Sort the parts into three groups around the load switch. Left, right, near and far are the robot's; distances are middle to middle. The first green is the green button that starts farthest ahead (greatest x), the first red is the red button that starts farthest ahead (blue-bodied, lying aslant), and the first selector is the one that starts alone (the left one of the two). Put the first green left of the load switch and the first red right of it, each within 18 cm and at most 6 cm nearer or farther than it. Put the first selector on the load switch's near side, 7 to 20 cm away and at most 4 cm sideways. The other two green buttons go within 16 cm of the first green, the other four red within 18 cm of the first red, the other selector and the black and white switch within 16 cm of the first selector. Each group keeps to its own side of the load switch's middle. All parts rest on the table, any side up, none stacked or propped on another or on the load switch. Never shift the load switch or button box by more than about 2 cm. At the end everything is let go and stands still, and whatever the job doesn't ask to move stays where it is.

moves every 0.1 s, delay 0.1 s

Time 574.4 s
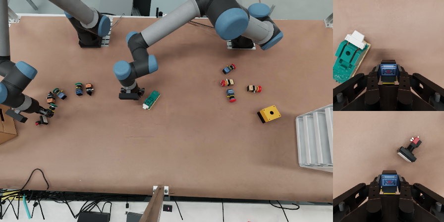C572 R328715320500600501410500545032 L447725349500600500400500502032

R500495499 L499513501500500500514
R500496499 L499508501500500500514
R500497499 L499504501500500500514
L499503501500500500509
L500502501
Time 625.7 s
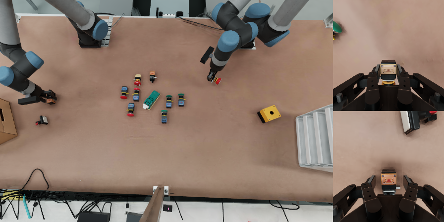C572 R315728345500600500402500481058 L555708372500600500558500581033

R502504502500500500460 L381501518500536499490
R502503502500500500460 L381501518500536499490
R502502502 L381502518500536499490
R501501501500500500460 L381502518500535499490
R501500501500500500468 L381502517500534499490
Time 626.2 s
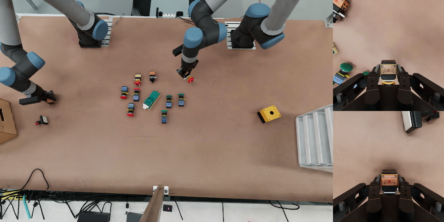C572 R315729345500600500402500481032 L519708377500600500584501554033

R501491501500500499468 L381502517500533499490
R501485501500500499468 L382502517501531499490
R501472501 L382503517501529500490
R500462500 L382503517501527500490
R499457499 L383503517500524500490
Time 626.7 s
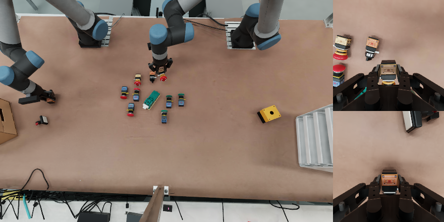C572 R316727346500600500402500481032 L483708382500600500597500524033

R499455498 L383503517500522499490
R498461498 L388506517500518499490
R498467498 L393508516500515499490
R498476498 L406517514500511499490
R498483498 L416525512500507499490
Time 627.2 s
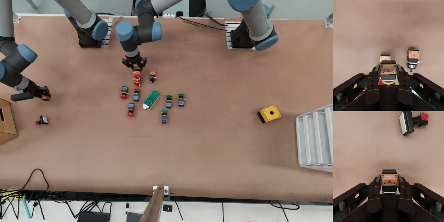C572 R316717346501600500402501481032 L448708387500600500600500502033

R499488498 L439537509500504499490
R499491497 L458546506
R499494498 L476547504
R499496498 L488546502
R499499499 L495539501
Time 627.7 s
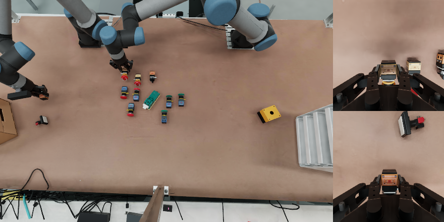C572 R316713346501600500402500481032 L430718389500600500600500498033

L498533501
L500524500500500500514
L501518500500500500514
L501512500500500500514
L502509500500500499514
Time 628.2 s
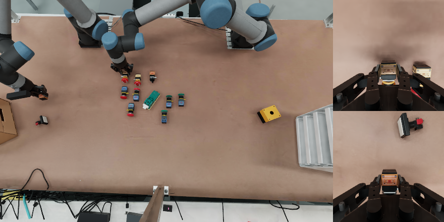C572 R315712346500600499402500481032 L429726389500600500600500498035

R501502500 L502507500500500499509
R501502501 L502506500
R501502501 L502505500
L501504500
L501502500
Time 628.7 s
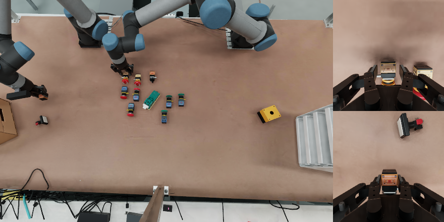C572 R315713346500600499402500481032 L429727389500600500600500498047

hold
hold
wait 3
R509497503 L499492500
R518494506 L499486500
R539489513500501501490 L500472500
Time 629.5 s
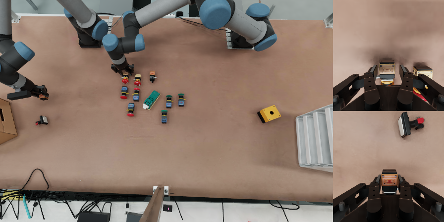C572 R316713346501600500402500481032 L429728389501600500600499498047

R557485520 L500458500
R577483527500502501490 L514446498
R591483532500503500490 L527438495
R601486536500504500490 L547443492
R606489538500504500490 L563450489
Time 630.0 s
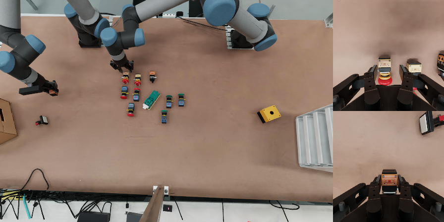C572 R334709352500600500402500483032 L432718389501600500600499497047

R609493539500504500490 L575461487
R611496540500504500490 L583470485
R611497540500505500490 L587476485
R611498540500505500490 L589480484
R611498541499505500490 L590482484
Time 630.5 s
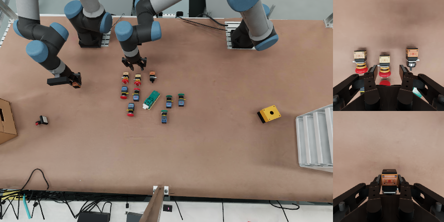C572 R367708363500600500401500487032 L454707386501600500600499497047

R611498541499505500490 L590484484
R611498541499506500490 L590484484
R612498541500506500490 L590485485
R612498540500506500490 L590485485
R612498540500505500490 L590485485
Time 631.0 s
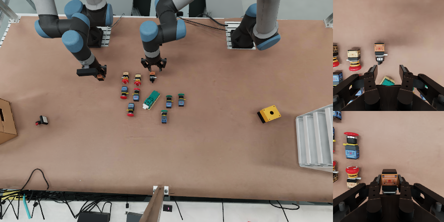C572 R401708375500600500400500493032 L481704381501600500600499497047

R612498540499505500490 L590485485
R612498539499505500490 L590485485
R613498539499505500490 L590486485
R613498539499504500490 L590486485
R613498538499504500490 L590486485
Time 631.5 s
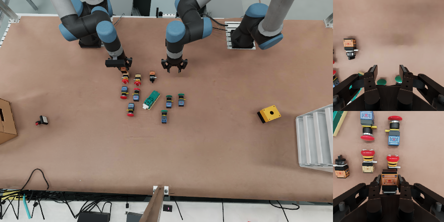C572 R434708387500600500400500498032 L508700377501600500600499497047

R612498538500503500490 L591486485
R607502537 L587487485
R602506535500502500490 L584487486
R589518531 L575489488
R577528527 L566490490
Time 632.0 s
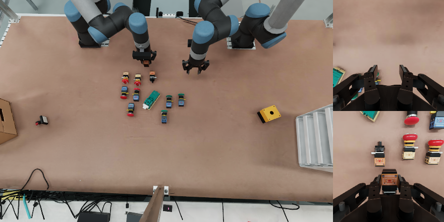C572 R466708398499600500400499502032 L534696373501600500600499497047

R556538519 L552492492
R538545512 L541493494
R522544506 L527495496
R513541502 L517496497
R507533500 L510497499
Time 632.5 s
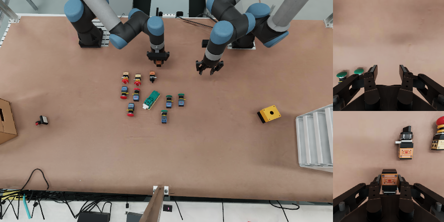C572 R482720404499600500400499502032 L549695370501600500600499497047

R504527500 L505498499
R502519500500500499514 L503498500
R501513500500500499514 L502498500
R501507500500500499514 L502498500
R501504500500500500514 L501498500
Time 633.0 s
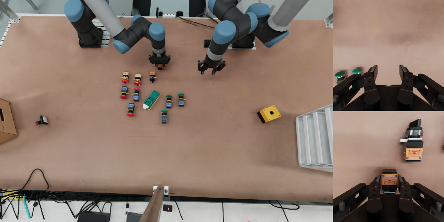C572 R483727404500600500400500502033 L550694370500600500600499497047

R501502500500500500512
hold
hold
hold
hold
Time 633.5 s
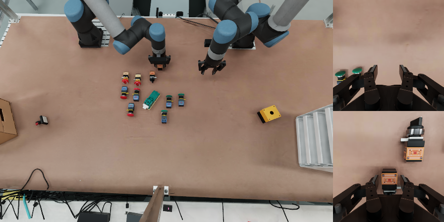C572 R483728404500600500400500502046 L551694370500600500600500498047

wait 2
R500489499
R500479499
R493458496
R486439492
R461440479500502500500
R438446467500504500500
R418462457500507500500
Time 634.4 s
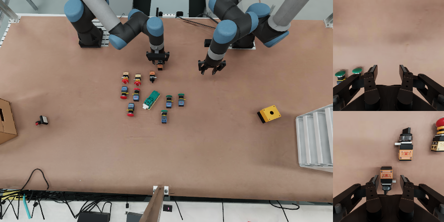C572 R480717402500600500400500503046 L551694370500600500600500498047

R404477451500509500500
R397489448500512500507
R393496447500515500507
R391499446500518500512
R390501446500520500512
